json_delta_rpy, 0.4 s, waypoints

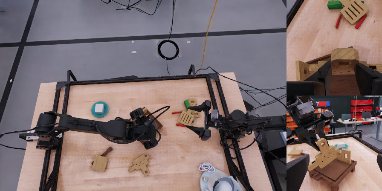R 44 -222 190, 24 97 -1, 97 -24 -5, 84. L 33 -45 147, 43 -53 -73, -89 -37 -26, 28. Camera -231 -5 996, 44 -1 -90, -6 -100 -1

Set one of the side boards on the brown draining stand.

{"right": {"position": {"x": 0.1, "y": 0.0, "z": 0.1}}, "left": {"position": {"x": 38.8, "y": -0.9, "z": -20.5}, "rotation": {"roll": -9.7, "pitch": 12.5, "yaw": 14.2}, "grip": 0.19}}
